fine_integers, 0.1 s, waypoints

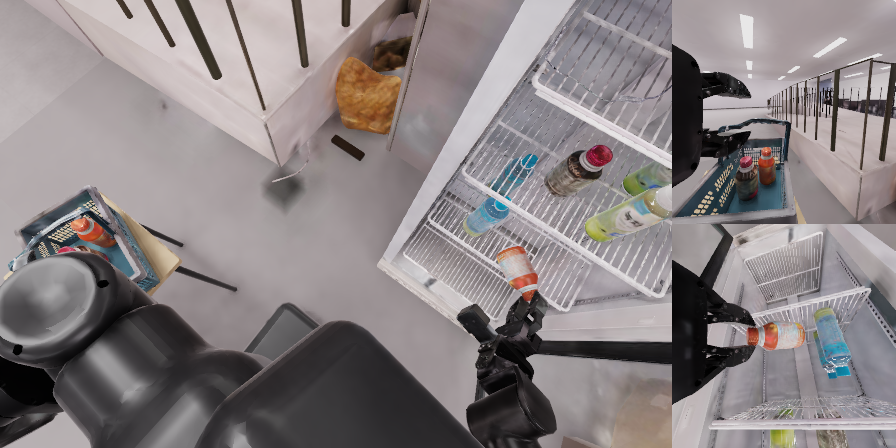R 482 -244 120, 90 -4 -44, 43 -17 89, 36. L -133 577 283, 34 93 -16, -5 -15 -99, 59. Camera 123 51 937, 24 20 -95, 64 -77 0
48221,-24355,12034,16974,13903,10225,3601,-13302,57732,28295,-17143,2971,-2658,5858

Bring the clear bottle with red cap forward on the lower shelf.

47616,-23868,13091,13511,16039,8776,0,-13197,57768,28309,-17149,2905,-2711,6004
